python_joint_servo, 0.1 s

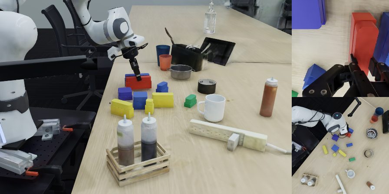R joints 81 38 -18 -113 -11 159 60, 576 -313 62, 5 -29 -96, 96 28 -3, 24. Camera -750 -542 554, 90 13 -40, 15 -99 0
arm.servo_j([1.418, 0.659, -0.312, -1.965, -0.197, 2.775, 1.042])
arm.gripper.move(0.024)

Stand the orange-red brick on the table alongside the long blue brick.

arm.servo_j([1.383, 0.659, -0.280, -1.970, -0.178, 2.810, 1.016])
arm.gripper.move(0.000)
